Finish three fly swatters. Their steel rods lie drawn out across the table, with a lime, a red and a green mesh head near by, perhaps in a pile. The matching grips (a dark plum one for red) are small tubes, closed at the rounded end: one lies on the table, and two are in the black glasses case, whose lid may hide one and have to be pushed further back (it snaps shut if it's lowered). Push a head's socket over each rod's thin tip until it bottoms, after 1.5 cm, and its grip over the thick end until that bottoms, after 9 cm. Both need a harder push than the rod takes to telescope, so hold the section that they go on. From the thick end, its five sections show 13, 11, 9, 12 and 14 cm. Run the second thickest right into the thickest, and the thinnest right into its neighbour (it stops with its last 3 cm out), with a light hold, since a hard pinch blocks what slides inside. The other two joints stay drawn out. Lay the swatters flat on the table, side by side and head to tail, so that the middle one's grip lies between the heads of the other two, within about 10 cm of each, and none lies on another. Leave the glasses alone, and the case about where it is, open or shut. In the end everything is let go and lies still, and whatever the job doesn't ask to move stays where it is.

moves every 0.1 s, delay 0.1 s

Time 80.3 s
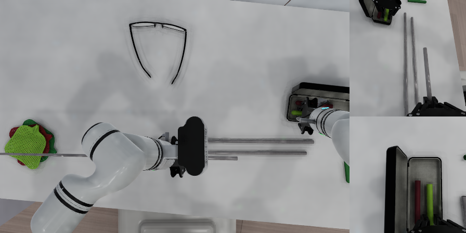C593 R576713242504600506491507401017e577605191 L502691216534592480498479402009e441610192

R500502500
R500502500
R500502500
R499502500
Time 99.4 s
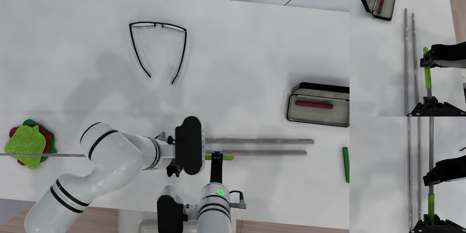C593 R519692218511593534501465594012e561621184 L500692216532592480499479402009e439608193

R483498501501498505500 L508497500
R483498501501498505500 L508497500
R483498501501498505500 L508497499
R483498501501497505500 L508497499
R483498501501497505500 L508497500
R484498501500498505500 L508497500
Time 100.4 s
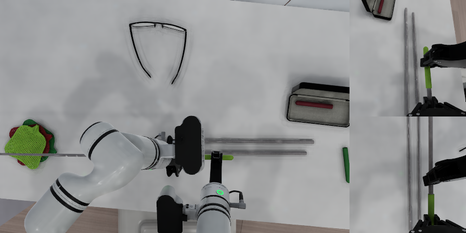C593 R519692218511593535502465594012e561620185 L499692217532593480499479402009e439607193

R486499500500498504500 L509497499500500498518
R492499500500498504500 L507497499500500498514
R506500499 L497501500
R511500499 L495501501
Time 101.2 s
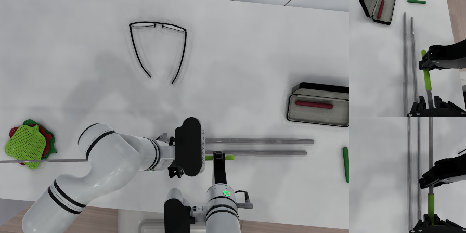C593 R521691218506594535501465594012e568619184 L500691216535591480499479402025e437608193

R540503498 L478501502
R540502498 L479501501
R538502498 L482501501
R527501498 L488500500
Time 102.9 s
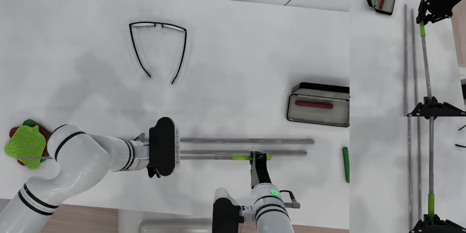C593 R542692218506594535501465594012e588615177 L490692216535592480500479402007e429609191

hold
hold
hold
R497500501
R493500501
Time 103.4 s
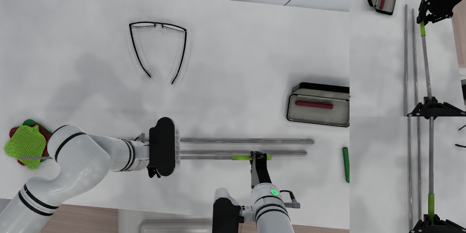C593 R542692218506594535501465594012e587615178 L490692216535592481500479402007e429609191

R483499501
R474499501
R468499502
R467499502
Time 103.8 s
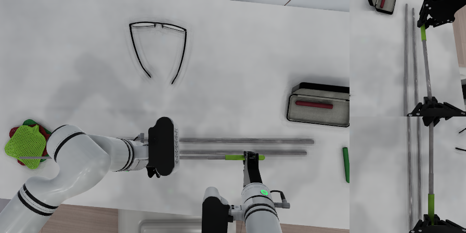C593 R536692218507594534502466594012e582617180 L489692216534592481501479402007e428609191

R466499502
R467498501
R477499501
R480499501
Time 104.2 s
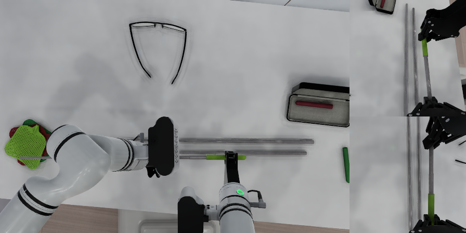C593 R526692218507594534501465594012e571618184 L489692216534592481501479402007e428609191

R481499501
R480499501
R485499500
R487499500
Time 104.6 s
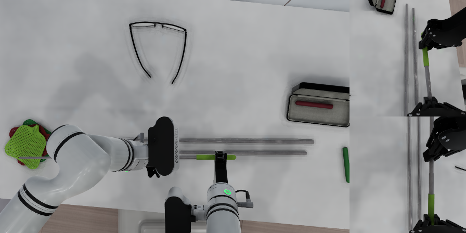C593 R520692218507594534501465594012e566619185 L489692216534592481501479402007e428609191

R488499500
R487499501
R489499501
R489500500
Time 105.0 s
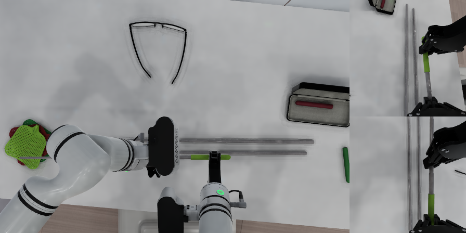C593 R517691218507594535501465594012e563619186 L490692216535592481501479402007e428609191

R489500500
R491499500
R493499500
R494500500
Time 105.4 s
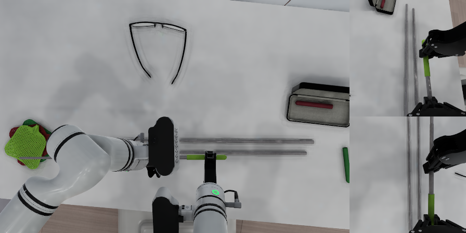C593 R515691218507594535501465594012e561619186 L490692216535592481501479402007e428609191

R494500500e498495504
R495499500e499495504
R495499501
R495500500
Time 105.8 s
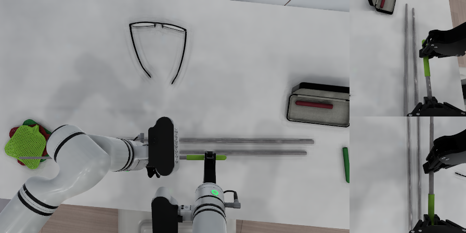C593 R515691218507594534501465594012e561618187 L489692216534592481501479402007e428609191

R495500500
R495499500
R496499500
R496499500501499501490 L501500500500500500540
R496499500 L501500500500500500540
L500500500500500501531
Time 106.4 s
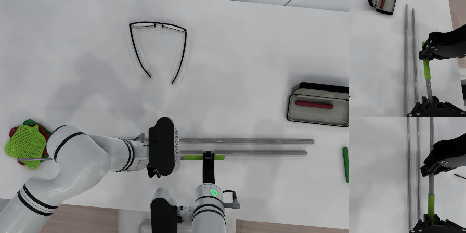C593 R513691218506593535501465594012e561618187 L490692216535592480501479402024e429609191

R502501500 L498501500500500501512
L498501500
L498501500
hold
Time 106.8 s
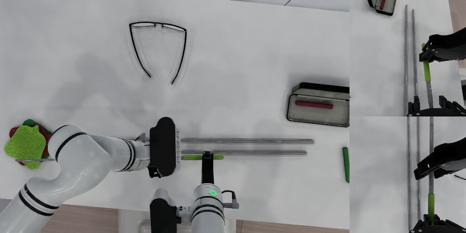C593 R513691218506593535501465594012e561618187 L490691216535592481501479402045e429609191

hold
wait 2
R503501499 L499501499
R506502498499500500490 L499502498
R515504496497500500490 L498503496498500501500
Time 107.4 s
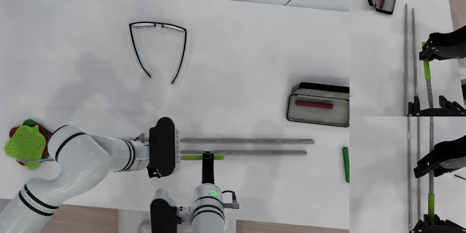C593 R514691218506593535501465594012e562618187 L490692216534592480501479402045e429609191

R521507494496500501490 L498505495
R531509492496500501490 L498506492497499501500
R537511490495500501490 L497508490496499501500
R543514488494500501490 L496509488495499502500
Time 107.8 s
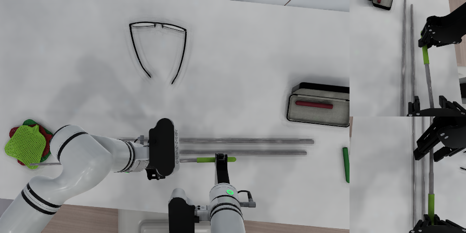C593 R523694216505595531500469595012e571618184 L488694214533592478501476403045e429610191

R545514488493500501490 L496509487495499502500
R547514487493500501490 L496508487496499501500
R546513488494500502490 L496507487496499501500
R546514487494501502490 L496507486495499502500
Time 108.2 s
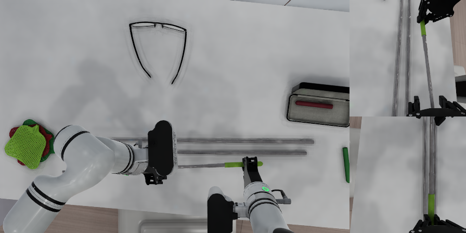C593 R540700212503598522498478598012e587615177 L486698209531591472503470405045e430611190

R546513488494501502490 L496507487495499502500
R546513488494501501490 L496506487495500502500
R546513488494501501490e523491474 L497505487496500502500
R545513487494500502490e519493475 L497504487496499502500
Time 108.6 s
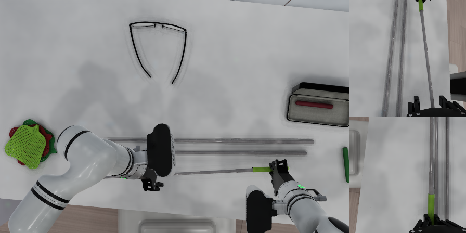C593 R559705208501599514497486599012e600610168 L484701203528590466505464407045e432613189

R545514486493501502490 L497504486496499502500
R543512487494502502490 L496504487495499502500
R538510490495501502490 L497503488496499502500
R532509491496501501490 L498502491497499502500
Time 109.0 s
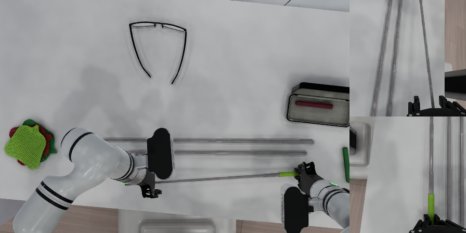C593 R576711203499600504496496600012e606607161 L483702198526588461508458409045e432614189

R525507493497501501490 L498501492
R515504496 L498501494498500501500
R511502498499501501490 L499500497
R504501500
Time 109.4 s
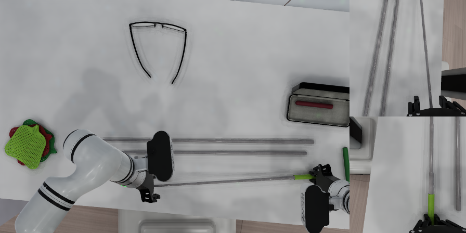C593 R585714201498600500497500600012e608606159 L482703196525588459509456411045e433614188

R502500500 L502499499
hold
hold
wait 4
L500500500500500500460
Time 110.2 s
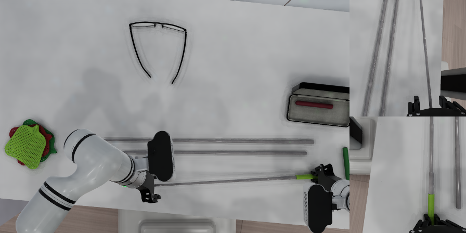C593 R586714201498600500497500600012e608606159 L482703195525588459509456411045e433614188

L501500500500500500460
L501500500500500500467
L501500500500500500486
hold
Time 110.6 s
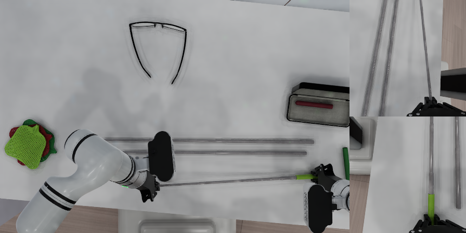C593 R586714201498600500497500600012e608606159 L483703195525588459509455411004e433614188

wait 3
R500500500500500500517
R500500500500500500517
R500500500500500500514
hold
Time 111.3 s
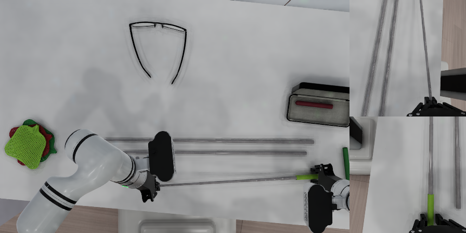C593 R586714201498600500497500600026e608605159 L483703195525588459509455411004e433614188

hold
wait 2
R500496500
R500492500
R494486499
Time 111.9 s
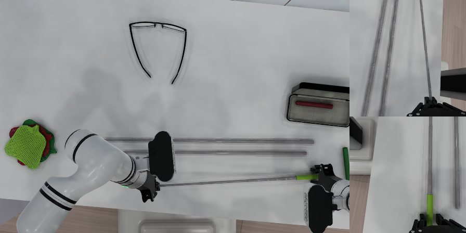C593 R586713201497600500497500600027e609605159 L483703195525588459509455411004e433614188

R488482499
R471484501501499501500
R457488502502499502500
R445491502502498503500
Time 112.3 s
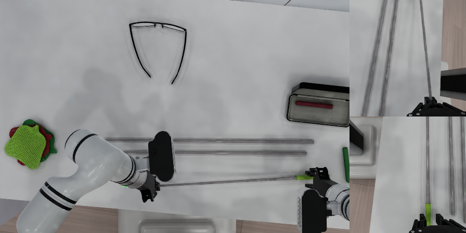C593 R577707200496600501499499600027e609603160 L483703195525588459509455411004e433614188

R444493501502498503500
R442493501502498503500
R441493500502499503500e477523516
R440493501503498503500e472525517
